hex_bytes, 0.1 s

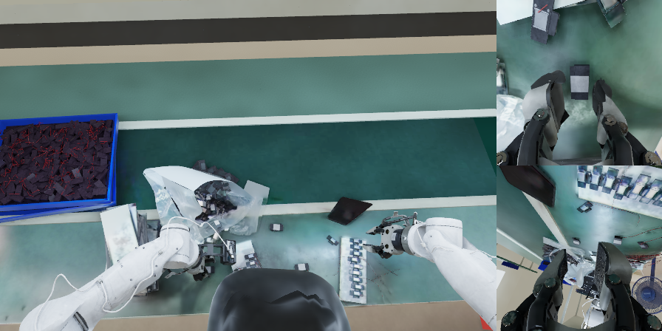R 362 1095 355, -42 86 29, -9 28 -96, 31. L -116 1203 297, 26 97 1, 5 0 -100, 27. Camera 1224, 1 88 48, 100 -1 0

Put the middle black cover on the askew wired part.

800800800800800800BC17FA800824800800800C73
